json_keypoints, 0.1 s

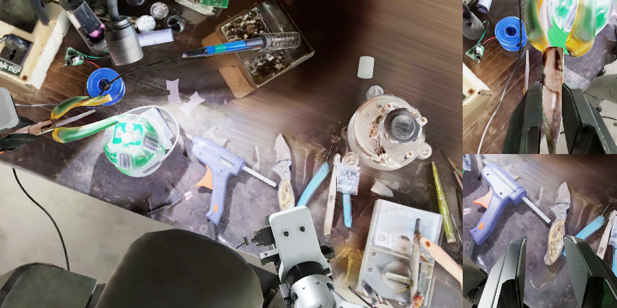R 185 -52 98, 57 46 -69, 62 -78 -1, 29. L 160 307 130, 41 -50 -76, -74 -67 4, 14. Camera 111 -7 1017, 14 6 -99, 39 -92 0
{"right": {"points": [117.4, -106.8, 179.8, 170.2, -32.9, 97.7, 200.5, -70.9, 97.3]}, "left": {"points": [110.9, 366.9, 221.6, 147.5, 295.3, 130.9, 172.8, 318.3, 129.4]}}

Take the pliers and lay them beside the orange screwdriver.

{"right": {"points": [116.7, -105.2, 173.7, 173.2, -35.7, 90.3, 200.7, -75.0, 90.0]}, "left": {"points": [100.9, 377.3, 213.4, 148.0, 314.9, 121.8, 161.6, 329.4, 121.1]}}
